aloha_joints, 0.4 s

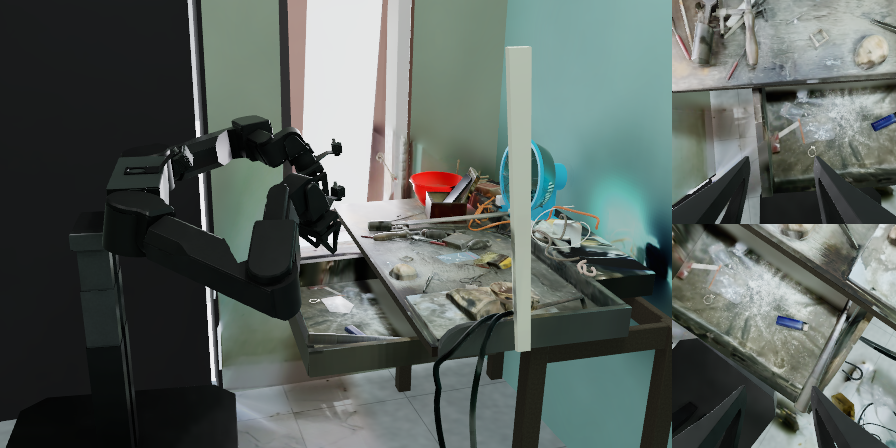R joints -80 42 67 -123 -77 -39 88, 521 -120 149, 34 26 -90, 62 -79 0, 49. L joints 94 -43 -84 121 68 78 -90, 562 191 175, 50 0 -87, 1 -100 1, 49. Torso joints 200. Base. Camera 300 -1757 806, 14 93 -34, 99 -15 0
[1.637, -0.743, -1.458, 2.114, 1.192, 1.363, -1.564, 0.49, -1.391, 0.726, 1.164, -2.141, -1.341, -0.685, 1.540, 0.49, 0.200, 0.000, 0.000, 0.000]

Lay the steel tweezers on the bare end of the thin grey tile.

[1.637, -0.743, -1.458, 2.114, 1.192, 1.363, -1.564, 0.50, -1.391, 0.726, 1.164, -2.141, -1.341, -0.685, 1.540, 0.50, 0.200, 0.019, 0.000, -0.001]
